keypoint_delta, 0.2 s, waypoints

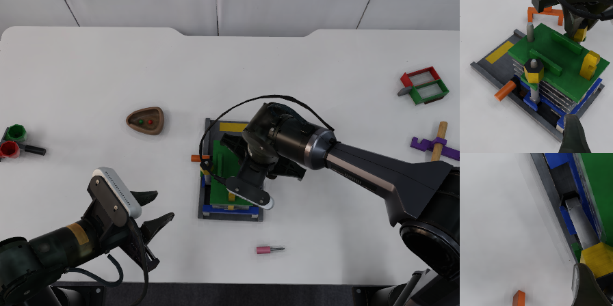R 62 711 263, 3 99 10, -90 -2 44, 25. L -119 603 152, 63 59 51, 64 -2 -77, 40. Camera 858, 0 92 38, 100 0 0

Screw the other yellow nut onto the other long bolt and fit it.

R500499498472500513516500490 L500500500502500497497501504
